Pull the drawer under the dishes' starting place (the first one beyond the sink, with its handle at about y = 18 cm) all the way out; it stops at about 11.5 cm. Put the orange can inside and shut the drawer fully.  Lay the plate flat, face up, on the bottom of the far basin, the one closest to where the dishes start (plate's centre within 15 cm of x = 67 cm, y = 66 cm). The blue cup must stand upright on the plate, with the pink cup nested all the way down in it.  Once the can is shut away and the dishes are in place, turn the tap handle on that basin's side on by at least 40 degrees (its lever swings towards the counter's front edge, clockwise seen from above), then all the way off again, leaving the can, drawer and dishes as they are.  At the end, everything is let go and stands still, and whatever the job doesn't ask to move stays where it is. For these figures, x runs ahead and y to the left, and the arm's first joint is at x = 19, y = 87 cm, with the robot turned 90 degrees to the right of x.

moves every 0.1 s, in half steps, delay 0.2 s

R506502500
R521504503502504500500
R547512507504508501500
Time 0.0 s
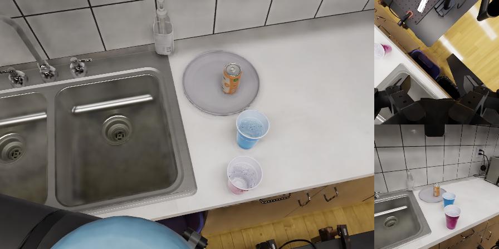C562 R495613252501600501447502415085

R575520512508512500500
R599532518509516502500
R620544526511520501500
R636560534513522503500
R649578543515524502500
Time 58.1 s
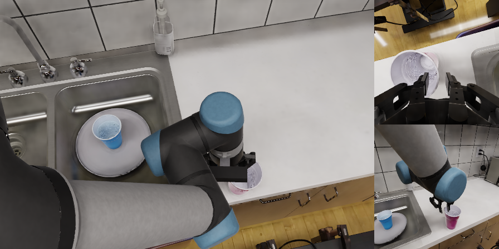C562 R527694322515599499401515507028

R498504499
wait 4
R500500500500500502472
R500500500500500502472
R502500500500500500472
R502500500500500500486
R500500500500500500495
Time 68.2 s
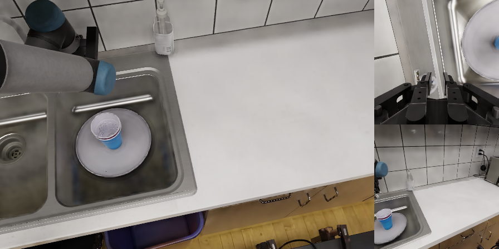C562 R420699413500596528504528404020

R493506506
R499508496
R499508496
R500508498
R500508498
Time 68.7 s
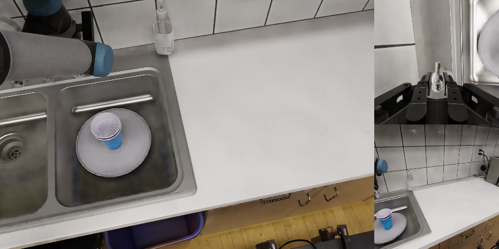C562 R416698421498596529511529405020

R500506498
R500504498
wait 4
R500522506
R500560518
R500576525
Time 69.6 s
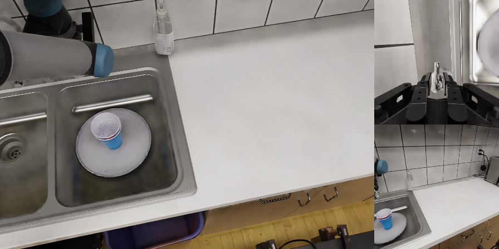C562 R416699421498596529511529405020

R500550518
R500514508
R501496504
R501496504
R501496504
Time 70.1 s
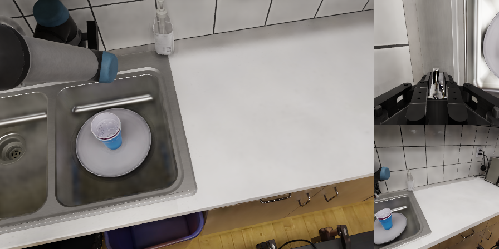C562 R416709424498596528511528405020

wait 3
R500498500502504501500
R499498496501512504500
R498500492500522506500
R498498490499534511500
R495498487499542513500
R494496485500550515500
R494496483500554516500
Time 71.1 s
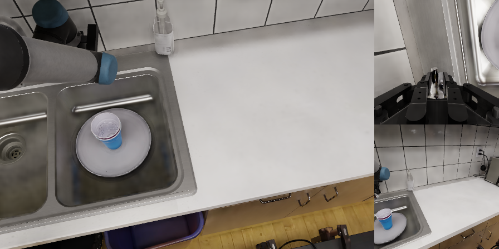C562 R416709423498596529495529404020

R494494483500558518500
R493494481500560518500
R493494481498558517500
R494496483498556517500
R492496485500548515500
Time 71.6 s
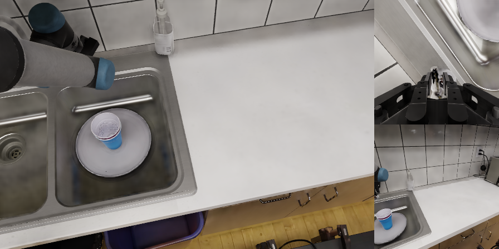C562 R414709419498596529452525416020

R495496487501542512500
R495494489500532510500
R498494492500520506500
R499494496499508502500
R500496498
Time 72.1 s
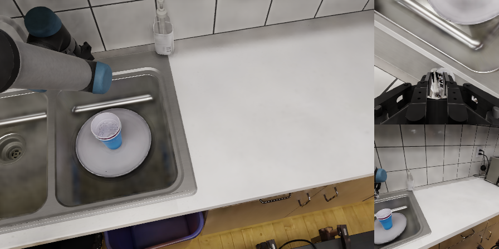C562 R413709417498596529424518437020

hold
R500496500
R502496500
hold
hold
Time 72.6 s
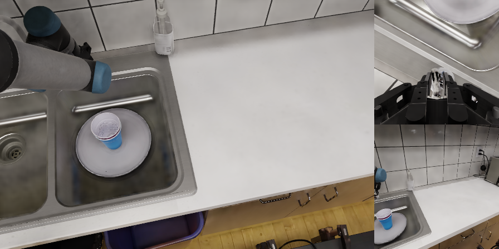C562 R413709416499596529423517438020

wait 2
R500500500500498500500
R500500502501490498500
R503500505501480496500
R504500509502470491500
R507502513501462487500
R506504515500454485500
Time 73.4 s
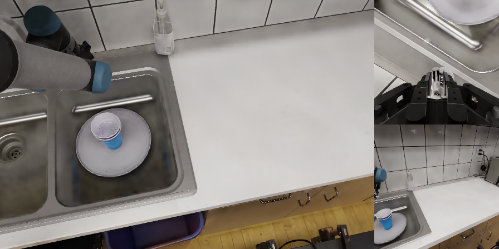C562 R413708417498596529429519433020

R506506517500450484500
R506506517500446484500
R508508516500444484500
R506508515500444484500
R506508515500446484500
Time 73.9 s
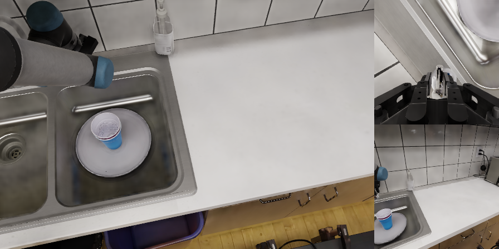C562 R415708420499596530460527412020

R507508513500450485500
R507508513499456488500
R505510511500464490500
R504508509500472492500
R503510503500482494500
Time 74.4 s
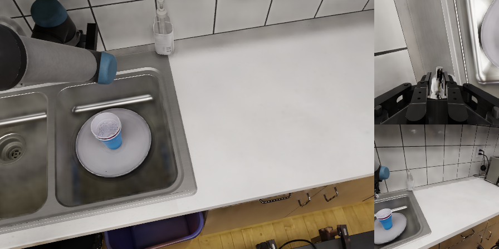C562 R416708423498596530498529404020

R502508501499492496500
R500508500
R498508500
R498510499
R498510499
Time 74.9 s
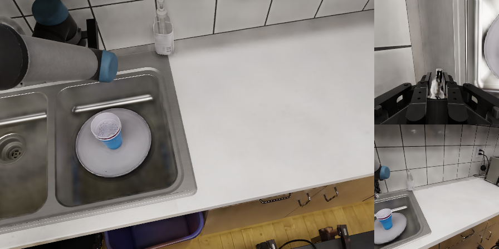C562 R417708424499596529511529405020

R498506500
hold
hold
hold
hold
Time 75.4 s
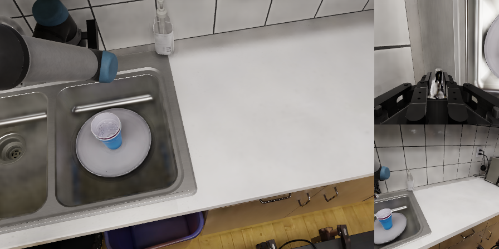C562 R416709424499596529512529405020

hold
R500500500500496500500
R499500502500492498500
R499500502500490498500
R501500504501492498500
R500500502501494498500
R500500502501494498500
R500500502500494498500
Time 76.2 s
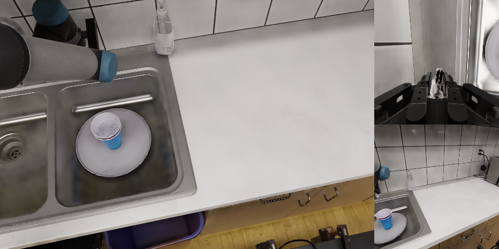C562 R416709425498596529517529406020

R500500502500492498500
R500500500500500500500
R500500500500500500500
hold
hold
